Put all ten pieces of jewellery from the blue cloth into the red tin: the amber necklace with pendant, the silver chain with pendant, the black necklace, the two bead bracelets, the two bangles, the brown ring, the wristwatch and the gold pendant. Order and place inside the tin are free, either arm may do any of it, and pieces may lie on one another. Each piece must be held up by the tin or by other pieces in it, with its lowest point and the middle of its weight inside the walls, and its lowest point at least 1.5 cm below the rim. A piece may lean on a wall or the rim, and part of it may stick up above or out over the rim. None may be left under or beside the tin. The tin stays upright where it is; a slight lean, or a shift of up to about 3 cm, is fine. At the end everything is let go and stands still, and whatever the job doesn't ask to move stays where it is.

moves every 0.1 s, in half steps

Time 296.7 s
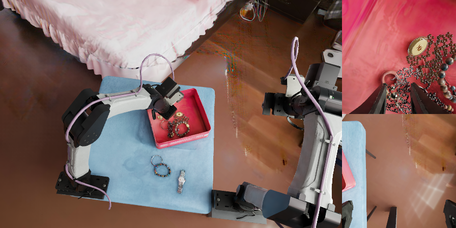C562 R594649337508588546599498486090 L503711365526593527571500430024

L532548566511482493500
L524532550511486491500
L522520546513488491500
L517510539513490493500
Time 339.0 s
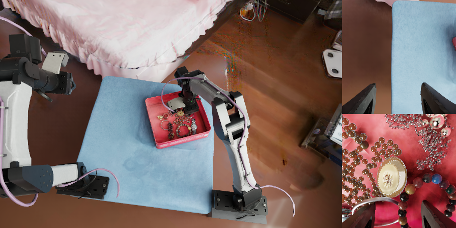C562 R525723372501600500470500595045 L415649356506588547600499490045

R509464493
R513424485504502502500
R514386479510502505500
R519340468527502512500
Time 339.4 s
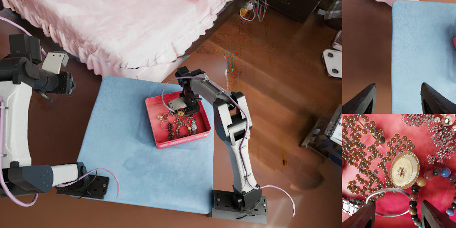C562 R526718369502600499470501595045 L415649356506588547600499490045

R523308460540502519500
R523314458544502520500
R517336468546502520500
R516380475536502517500
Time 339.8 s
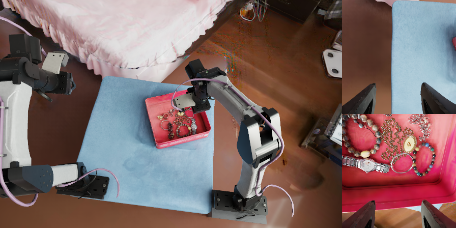C562 R530692361493598517471481594045 L415649356506588547600499490045

R516410473525502512500
R512436481517502509500
R511448483513502507500
R507462489508502505500
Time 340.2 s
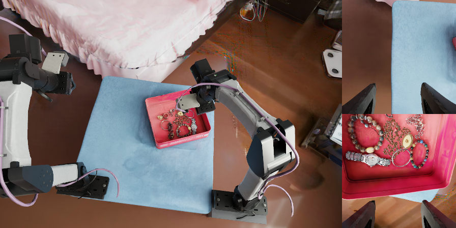C562 R532685358491597523471475593045 L415649356506588547600499490045

R505468494508502503500
R506472496506502503500
R504472498508502503500
R504472498508502505500
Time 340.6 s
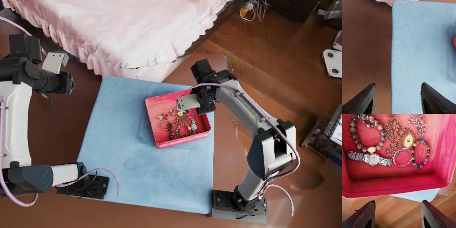C562 R532685357491597523471476593045 L415649356506588547600499490045

R504470500508502505500
R504470500508502505500
R504470500508502505500
R504470500508502505500
R504470500508502505500
R502474500508500503500
R500482498506500503500
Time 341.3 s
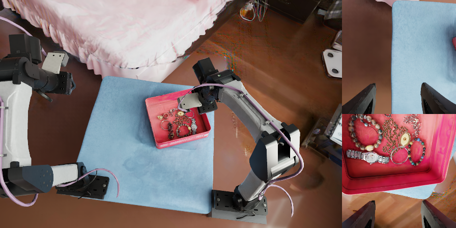C562 R533682357490596525472473592045 L415649356506588547600499490045

R498494498
hold
hold
hold
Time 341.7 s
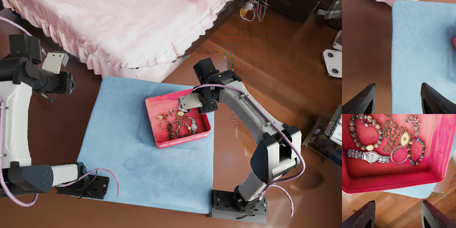C562 R533681357490596526472472592045 L415649356506588547600499490045

hold
hold
hold
hold
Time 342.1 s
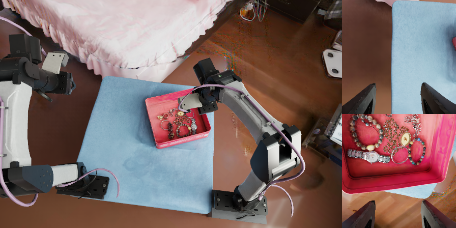C562 R533682357490596526472472592045 L415649356506588547600499490045

hold
hold
hold
hold
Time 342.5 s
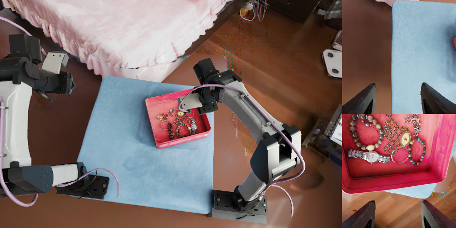C562 R533682357490596526472472592045 L415649356506588547600499490045

hold
hold
hold
hold
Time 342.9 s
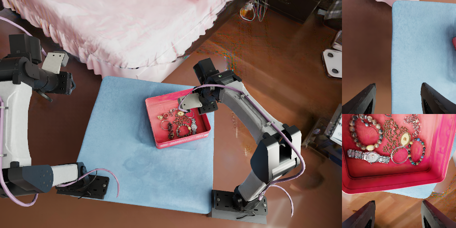C562 R533682357489596526472472592045 L415649356506588547600499490045

done
